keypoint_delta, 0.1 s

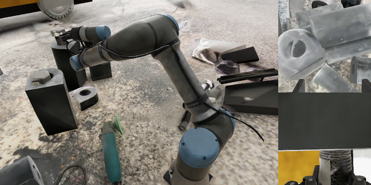R -450 382 987, -91 21 36, -36 0 -93, 42. L -673 298 24, -30 90 32, 71 -1 70, 88. Camera 713, 0 63 78, 100 0 0

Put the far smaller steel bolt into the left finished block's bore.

R500504500502501504499501496
